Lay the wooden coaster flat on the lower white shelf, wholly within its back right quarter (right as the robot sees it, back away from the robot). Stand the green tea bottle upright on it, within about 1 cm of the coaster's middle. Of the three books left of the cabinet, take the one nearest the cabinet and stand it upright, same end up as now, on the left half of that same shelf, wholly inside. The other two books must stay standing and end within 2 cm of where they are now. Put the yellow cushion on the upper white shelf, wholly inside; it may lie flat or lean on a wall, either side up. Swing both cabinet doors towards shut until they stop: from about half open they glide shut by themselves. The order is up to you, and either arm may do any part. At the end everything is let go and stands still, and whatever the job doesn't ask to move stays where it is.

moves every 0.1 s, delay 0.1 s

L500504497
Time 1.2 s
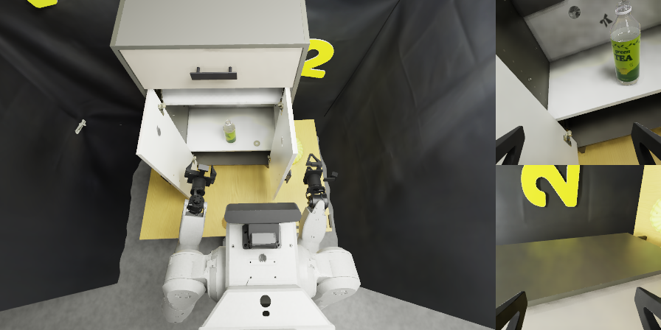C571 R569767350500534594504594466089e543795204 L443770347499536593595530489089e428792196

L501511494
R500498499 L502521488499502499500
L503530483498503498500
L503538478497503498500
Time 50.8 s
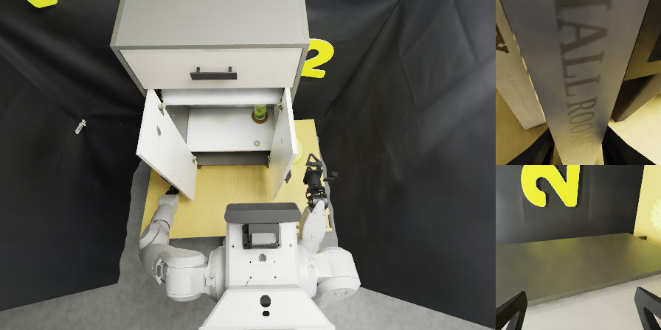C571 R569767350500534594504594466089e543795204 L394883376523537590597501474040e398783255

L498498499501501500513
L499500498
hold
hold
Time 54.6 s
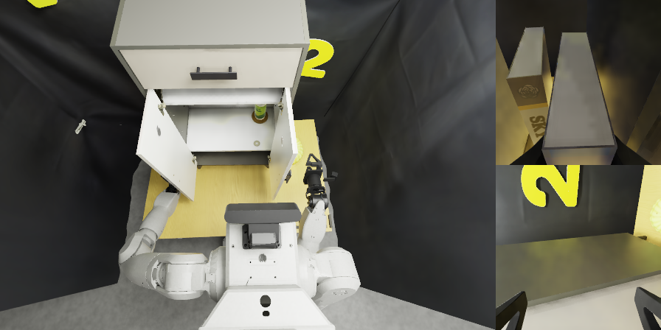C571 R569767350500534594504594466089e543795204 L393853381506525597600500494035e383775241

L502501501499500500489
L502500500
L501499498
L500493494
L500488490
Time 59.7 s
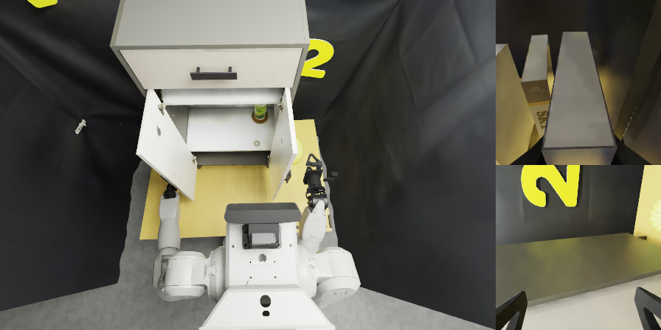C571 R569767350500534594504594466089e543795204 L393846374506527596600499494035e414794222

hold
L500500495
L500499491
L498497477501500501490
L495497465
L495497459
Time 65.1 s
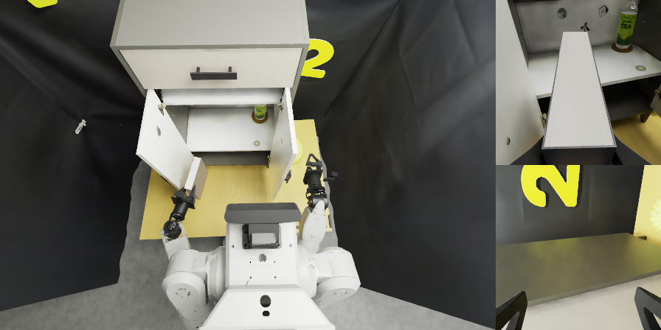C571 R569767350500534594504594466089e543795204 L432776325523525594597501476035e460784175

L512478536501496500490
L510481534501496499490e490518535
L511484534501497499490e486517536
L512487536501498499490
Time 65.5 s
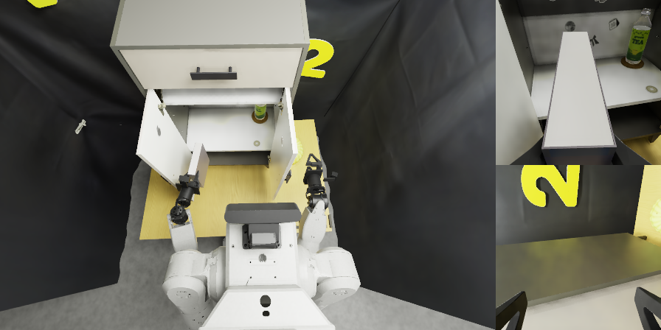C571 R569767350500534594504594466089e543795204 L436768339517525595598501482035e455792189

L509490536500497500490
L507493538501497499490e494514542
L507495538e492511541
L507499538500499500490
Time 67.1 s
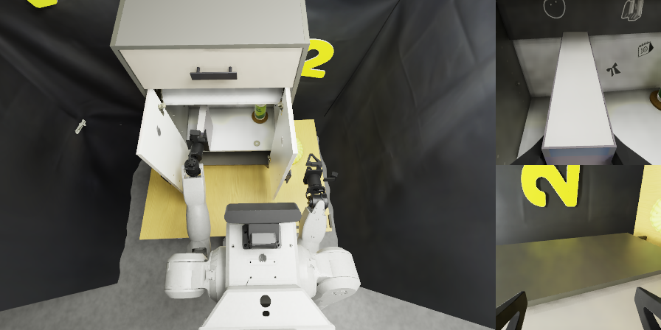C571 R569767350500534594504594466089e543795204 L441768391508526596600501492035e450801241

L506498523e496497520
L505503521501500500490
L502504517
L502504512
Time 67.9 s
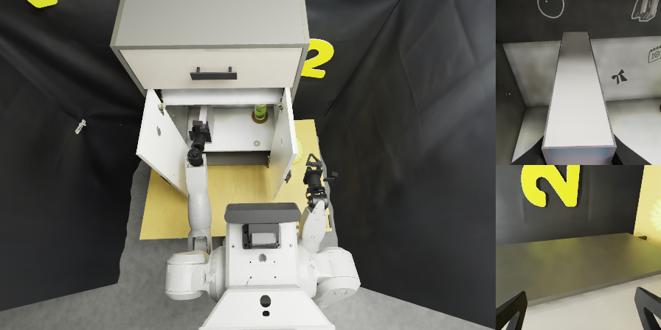C571 R569767350500534594504594466089e543795204 L441771403507525596600501492035e450800251

L504504505
L504504504e495500500
L504505504e495500500
L504506504
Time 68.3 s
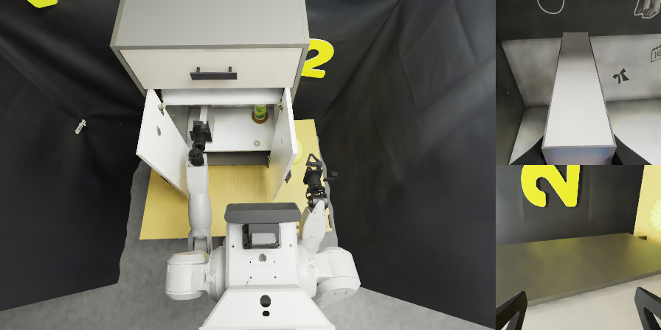C571 R569767350500534594504594466089e543795204 L442773404507524597600501493035e449800251

L503506503500500500528
L503505502499500500528
L503508500497500500521
L503513499496500500500
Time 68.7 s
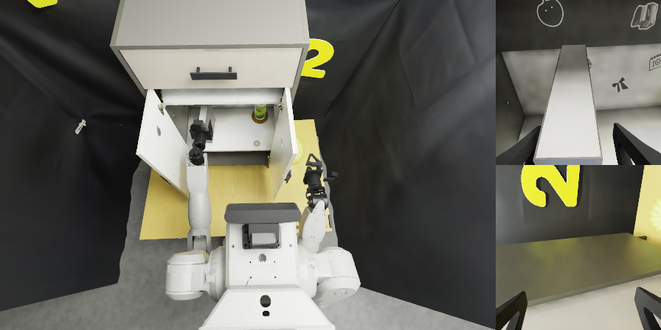C571 R569767350500534594504594466089e543795204 L442770405507520598600502493060e449800252

L503515498496500500500
L502516498496500500500
L502512499497500500500
L502508500
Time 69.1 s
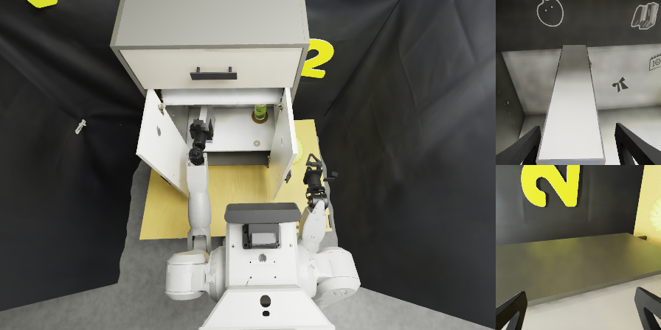C571 R569767350500534594504594466089e543795204 L442771405507521598600501493062e449800252

L501504500
L500502499
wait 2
R500504501 L500501495
R500509502 L499501491
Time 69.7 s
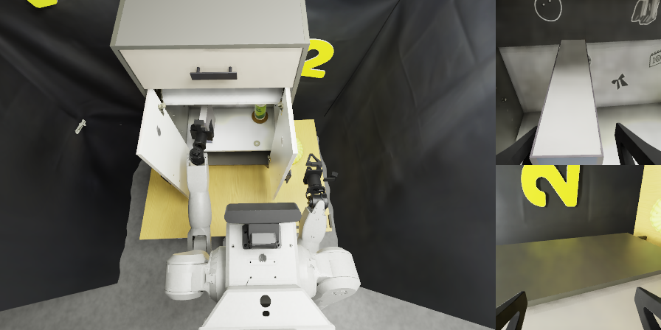C571 R569767350500534594504594466089e543795204 L443772405507522597600501493062e449800251

R499519504e531501488 L498501480500500500505
R499531506e541500484 L497501471500500500505
R500540506e543499483 L496502465500500500506
R501543505497501499500 L496505463499501501500
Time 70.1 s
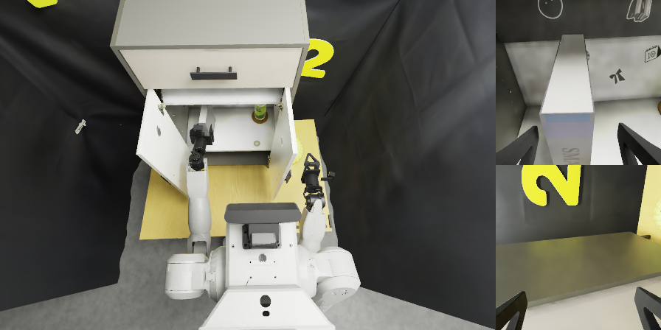C571 R568773353500532595504595468089e550795201 L442772397506522597600501493067e449801244

R500539505 L499506464500502504505
R497536507e520499494 L500508464501503506500
R499538507e526499495 L501512465502505510500
R501539506 L503516466502506512500
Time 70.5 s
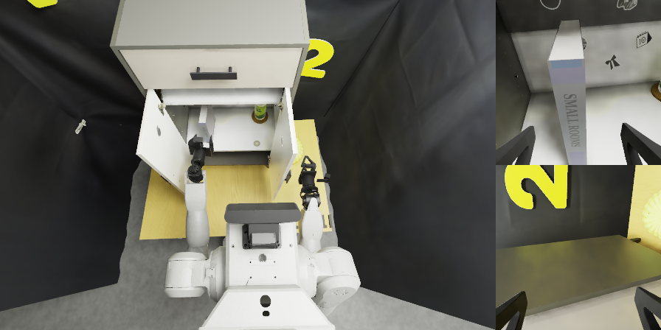C571 R566789356500533595502594467089e557795199 L442775382508521597599508490072e444801227

R503539506499501500500 L505518466502507514500
R499538506 L505517466502507514500e465488459
R497537506e510501502 L505517466503507514500
R499537507e513501504 L504517466503506514500
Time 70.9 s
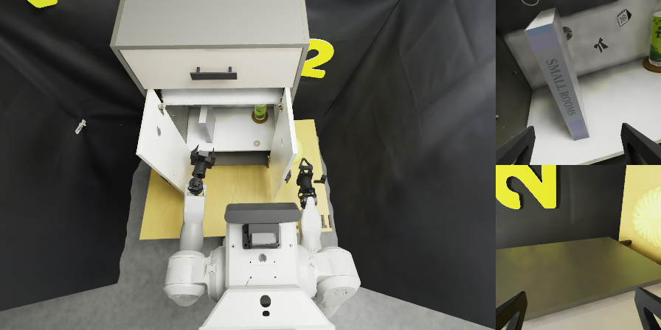C571 R568802358502533594502594467089e561795199 L445781371513520597595525482072e435798213

R500536508 L503517466503506514506
R502535509500501500500 L506517466503507513506
R500534509 L505516466503506514500
R500535508e504503510 L505517466503506514500
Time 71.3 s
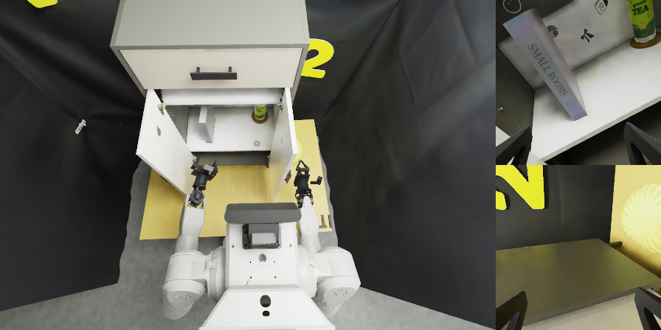C571 R567817360502533594502594467089e564795200 L446787358516519597587543477077e425791199

R498535508499501501500e505503511 L507516466504507513500
R498535508 L505517466504507513500
R501534509 L505518466503506513500
R501534510500501500500 L506517466503506513500
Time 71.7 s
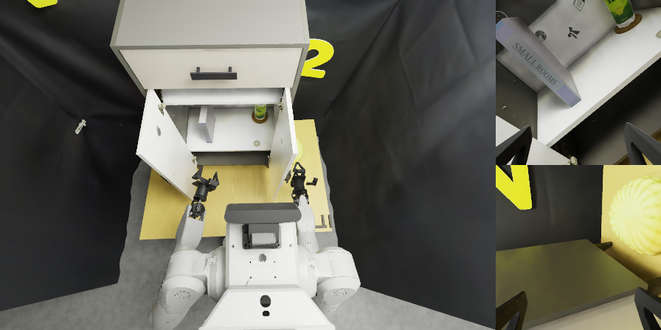C571 R566831363502534594500594466089e563797204 L448793346520517597575560474077e418783186

R500535509 L507516466504507513505
R499534509 L507516466504507513505
R499534509500501500500 L506517466504506513500
R498534509 L506518466504506512500
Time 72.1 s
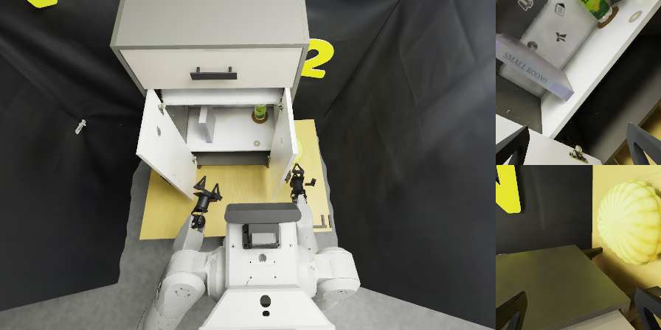C571 R567844366503534594501594466089e563798210 L451798333524515596560575473081e411775177

R497534509500501501500e503504519 L506518466504506512500
R498534510e505504520 L505519466504506513500e480476486
R499534510 L506518466504506513500e480476488
R503534510500501500500 L506519466504507513500
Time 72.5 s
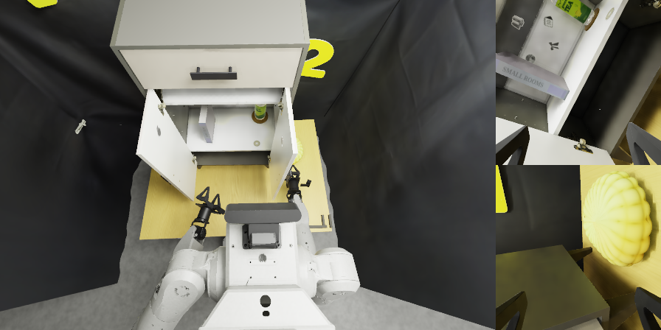C571 R564860369503534594499594466089e562800218 L454805319529513595541588475081e406765169

R503533511 L505518466504506512505
R500534512 L506519466504506512505
R500532513 L506518466504506512500e482480495
R499532515 L505518466505505512500e479480499
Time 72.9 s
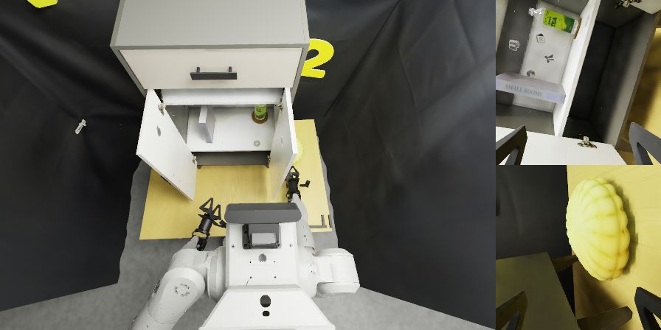C571 R566872372504534594500594466089e562801226 L456811308533511594526594480085e402759165

R499529515 L503517468505505512500
R499524514 L502516472504505511500
R499516511 L502512479503503508500
R499509508 L502510483502502506500e482491509
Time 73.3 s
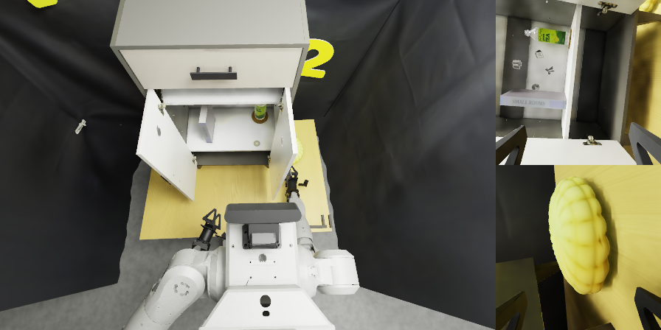C571 R567883376505534594499594466089e561801236 L458817297537510592509598485085e396753165

R499506505e505500509 L502508486502502505500e477491514
R499504503e506500506 L501507489502504505500
R500503503 L498504494502502505500
R503502502 L501503494502501503500e484496513
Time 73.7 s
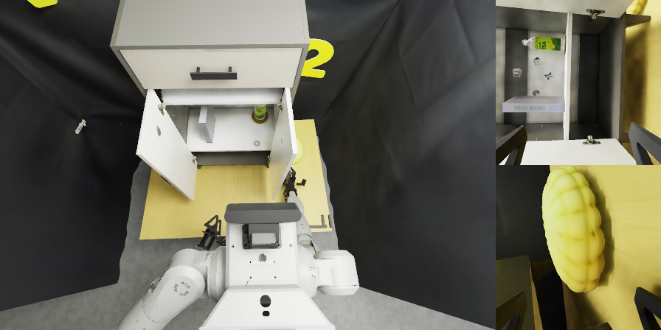C571 R564886378503534594498594466089e561801240 L459820290539511591502599487085e390750167

R504501502 L501503494501501502500e479495518
R503500502 L501505494501503503500
R502500502 L496502500503502504500
R502499502 L500502497502501503500e484497517
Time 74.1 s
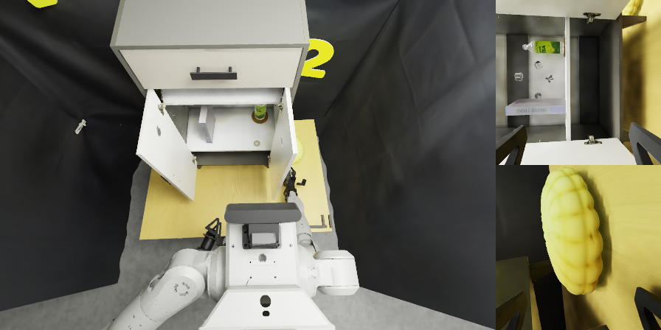C571 R564887378503534594498594466089e561801241 L460821287540510591499599489085e385748171

R502499501 L501502497e480496522
R502499501
R501499501 L494498507
L499499503
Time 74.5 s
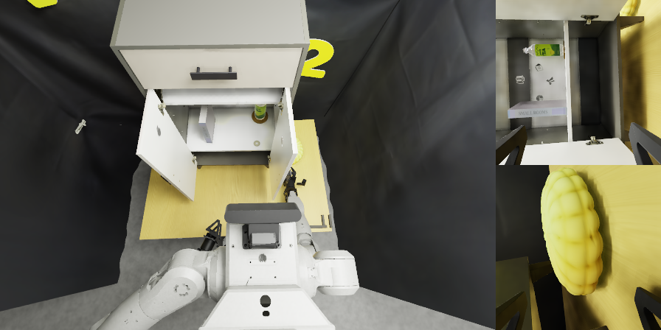C571 R564887378504534594498594466089e561801241 L460822286541510591496599490085e380747176

hold
hold
hold
hold
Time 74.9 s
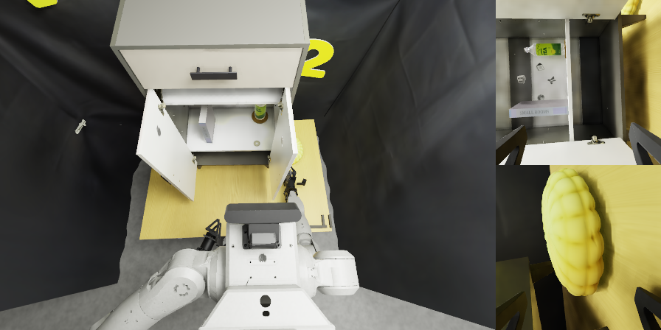C571 R565887378504534594498594466089e561801241 L460822286541510591496599491085e380747176

R500501502499501500500
R500502504
R500504510
R500505514
R500505518
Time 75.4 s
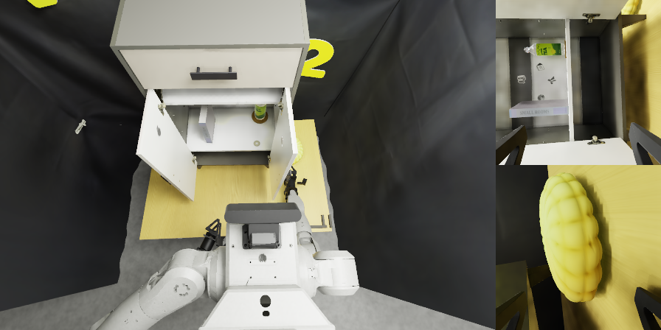C571 R566888380505535594499594465089e561801244 L460822286541510591496600491085e380747176

R499504520
R499504520
R499503519
R498502518
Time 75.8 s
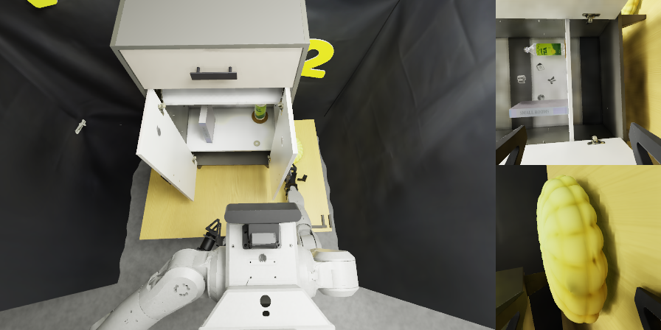C571 R567890387506535594499594465089e561800254 L460822286541510591496599491085e380747176

R498501517
R498501517
R498501518
R498501518
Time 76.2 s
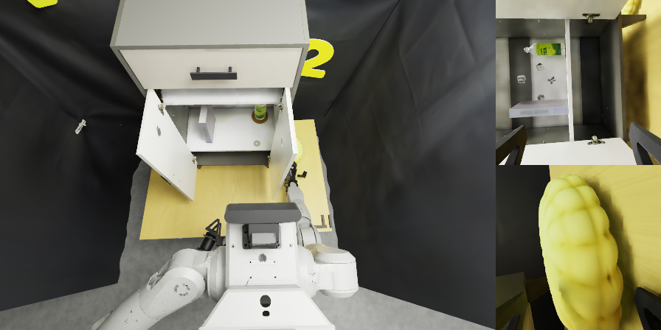C571 R568890394506534594499594466089e561798262 L460822286541510591496599491086e380747176

R500500500500500500500
R500500500500500500500
R500494501
R499502499
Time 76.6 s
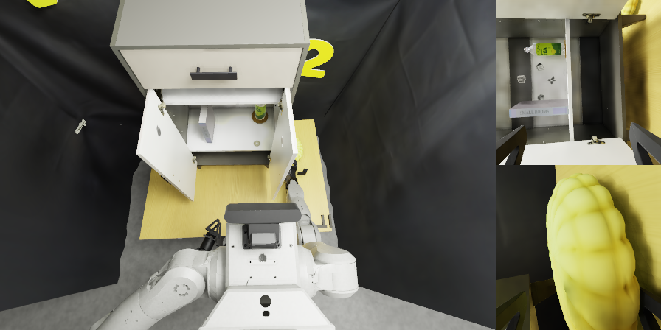C571 R568888397506532594499595468089e561798264 L460822286541510591496599491086e380747176

R498502498
R498502498
R498502498
R498502498
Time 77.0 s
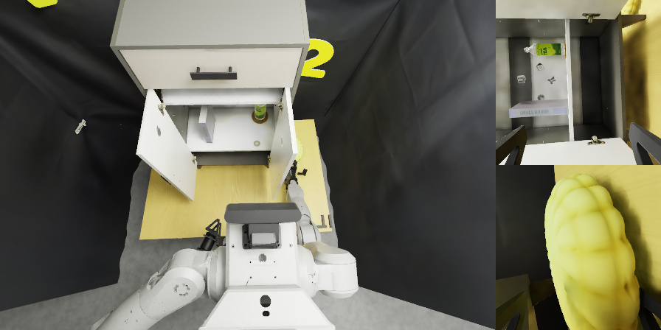C571 R568889396506532594499595468089e561797265 L460822286541510591496599491086e380747176

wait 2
R500500501
R500500503
R500500506
R501500508
R501497510
R500496509
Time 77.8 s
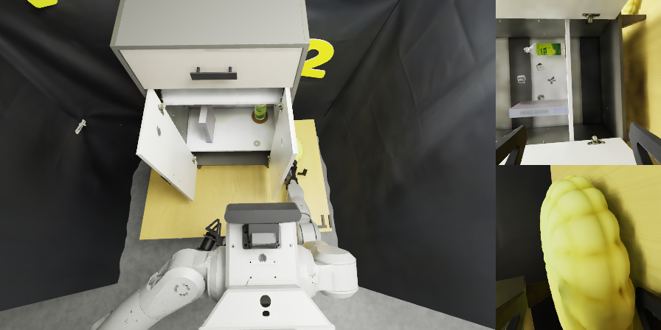C571 R568890397506533594499594467089e561797266 L460822286541510591496599491086e380747176

R499498505501500501460
R499499502500500501460
R500499502500500500460
R500499501500500500464
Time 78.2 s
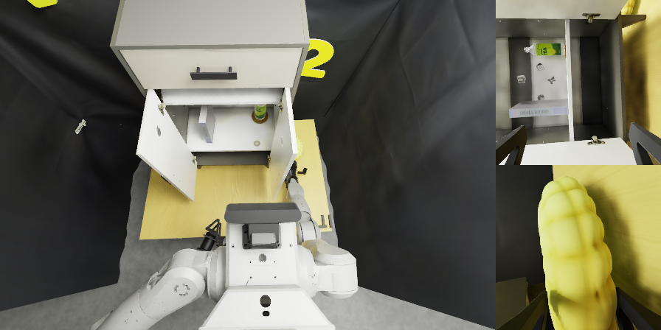C571 R568890398506533594499594467047e561796268 L460822286541510591496599491086e380747176

R500499501501500500477
R500498501501500500483
R500497502501500500484
R500499501500500500484
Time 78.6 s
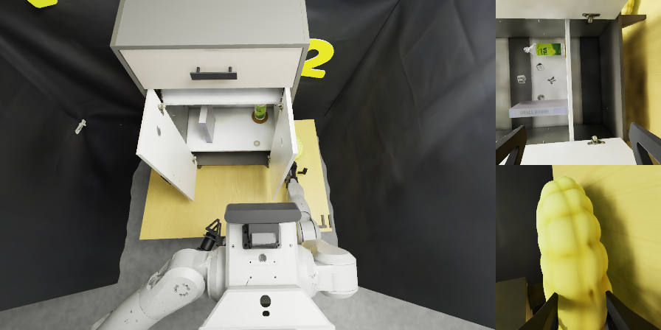C571 R568890398506533594499594467035e561796268 L460822286541510591496599491086e380747176

R500496498501500500490
R500491496503500500490
R499478489507500500490
R498472480509500499490
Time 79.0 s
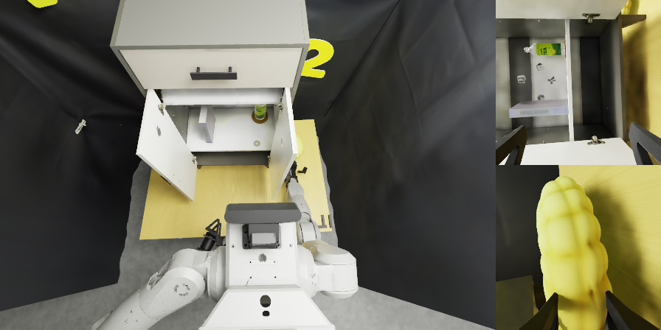C571 R567884399505528596498596472034e561798263 L460822286541510591496599491086e380747176

R499472473510500499490
R499475471509500499490
R501481479506500499490
R502485488505500500490
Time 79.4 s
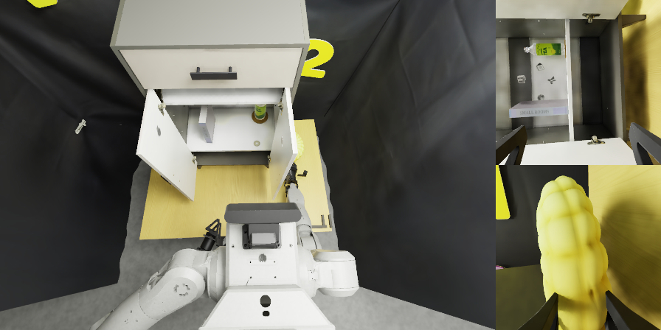C571 R566875391505518598499598482034e561800250 L460822286541510591496599491086e380747176

R502491496
R502492501
R501497501
hold
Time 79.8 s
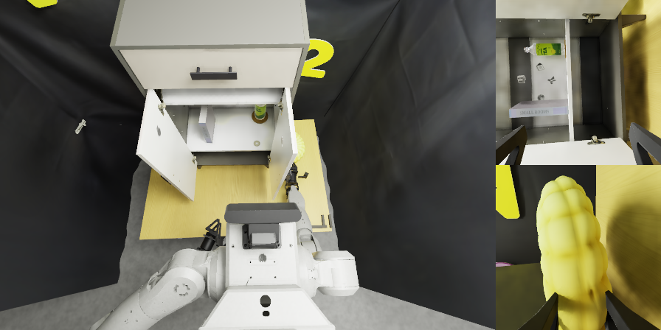C571 R566872389505515599499599485034e562801247 L460822286541510591496599491086e380747176

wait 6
R500504501499500500490
R500508501498500500490
R500518504496500500490
R500525506495500500490
R499517507496500500490
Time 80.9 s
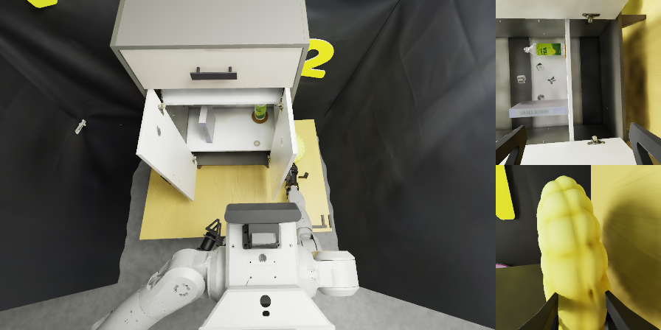C571 R567877389505518598499598482034e562801249 L460822286541510591496599491086e380747176

R498513507497500500490
R498513506497500500490
R498515506497500500490
R499512504497500500490
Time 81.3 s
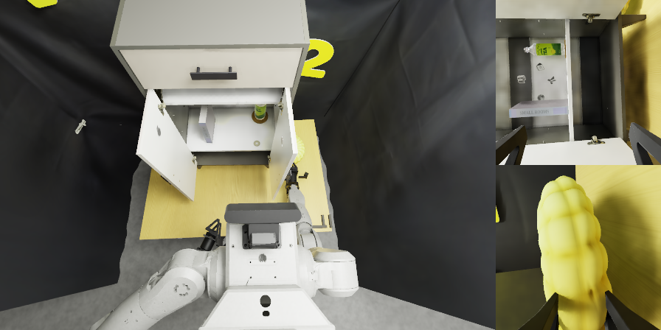C571 R569883391506522597499598478034e562800255 L460822286541510591496599491086e380747176

R499509504497500501490
R498509502496500501490
R497508503497500500490
R497507503497500500490
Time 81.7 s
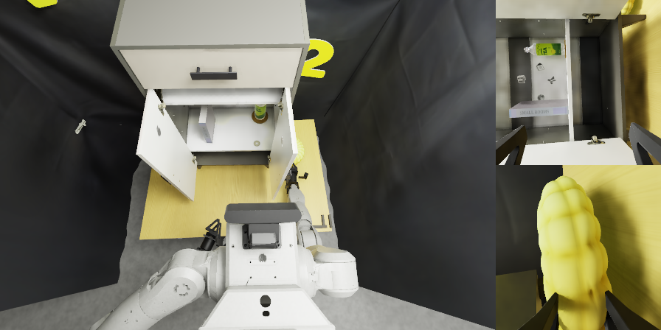C571 R569887391506527596499596473034e562799258 L460822286541510591496599491086e380747176

R497504504
R497506501497500501490
R497506501497500501490
R497504501497500500540
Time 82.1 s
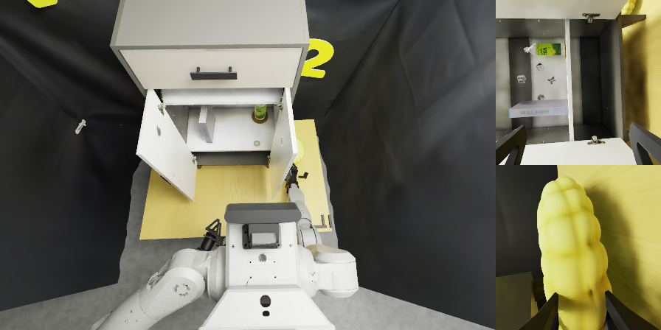C571 R569889392506529595499596471034e561799260 L460822286541510591496599491086e380747176

R497502501499500500540
R498501501499500500540
R497501501499500500525
R498502500499500500512
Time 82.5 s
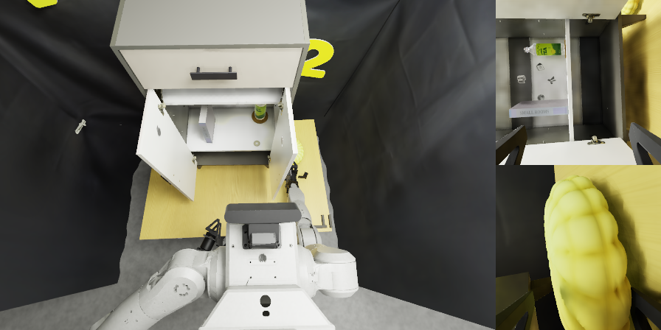C571 R569890392506530595499595470081e561799261 L460822286541510591496599491086e380747176

R498503500
R498502500
hold
hold
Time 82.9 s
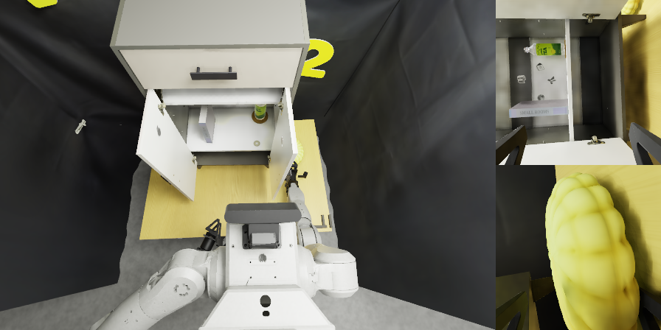C571 R569889392506530595499595470088e561798261 L460822286541510591496599491086e380747176

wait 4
R500500500499500501500
R500499501498500501500
R500498503496500501500
R501496506494500501500
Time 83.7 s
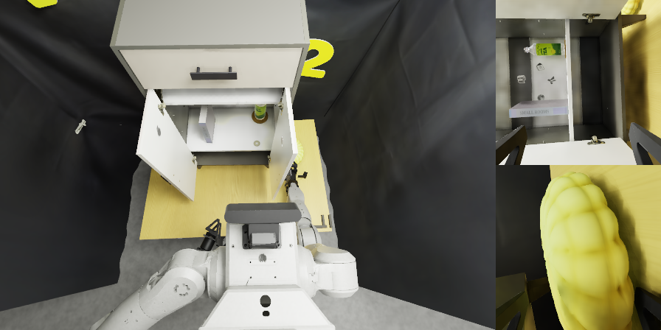C571 R568890392506534594499594466088e561799261 L460822286541510591496599491086e380747176

R501497505494500501500
R502498505494500501500
R502499505494500501500
R502498506495500501500
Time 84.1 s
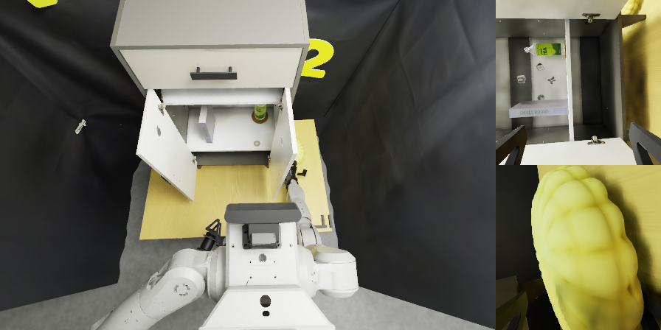C571 R567890394505543590497590457088e561799260 L460822286541510591496599491086e380747176

R501498505497500500500
R502498503
R502497503500500500460
R502497503500500500460
